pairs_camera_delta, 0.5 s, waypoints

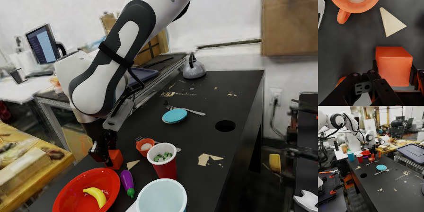R -153 171 654, 23 86 46, -20 50 -84, 45. Camera 445, -22 -86 -46

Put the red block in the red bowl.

position x=-23 y=-72 z=-52 rotation rx=-0.2 ry=-1.4 rz=-0.8 grip=-40
